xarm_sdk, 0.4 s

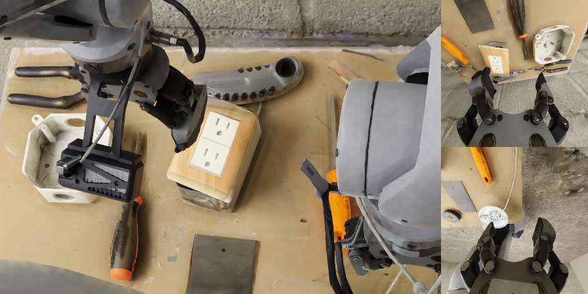R 281 -191 126, 0 0 -100, -5 -100 0, 83. L 425 66 115, 0 0 -100, 20 98 0, 87. Camera -4 -180 979, 41 18 -89, 11 -98 -14
right.set_servo_cartesian([281.2, -191.0, 126.4, 179.9, 0.2, -3.0])
right.set_gripper_position(582)
left.set_servo_cartesian([424.7, 66.2, 114.9, 179.9, -0.2, 168.5])
left.set_gripper_position(615)

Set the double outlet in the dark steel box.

right.set_servo_cartesian([281.1, -191.1, 126.6, 179.9, 0.2, -3.0])
right.set_gripper_position(589)
left.set_servo_cartesian([423.1, 95.4, 131.2, 179.9, -0.1, 168.4])
left.set_gripper_position(619)
